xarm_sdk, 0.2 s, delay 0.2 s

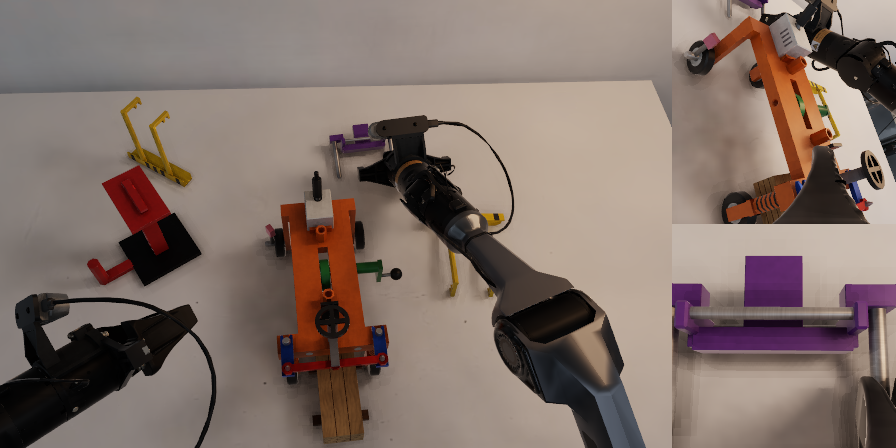R 645 -90 21, 78 9 -62, 12 -99 0, 8. L 273 189 229, 66 -67 -34, -24 -62 75, 51. Camera 15 26 813, 54 -2 -84, -3 -100 0
right.set_servo_cartesian([644.8, -90.4, 21.2, 179.9, -51.9, 7.0])
right.set_gripper_position(64)
left.set_servo_cartesian([273.3, 188.7, 229.0, 114.3, -34.9, 30.2])
left.set_gripper_position(435)

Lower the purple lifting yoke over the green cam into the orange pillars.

right.set_servo_cartesian([635.2, -91.8, 63.0, 181.4, -50.6, 8.3])
right.set_gripper_position(0)
left.set_servo_cartesian([275.1, 167.0, 278.6, 119.9, -33.4, 25.8])
left.set_gripper_position(390)
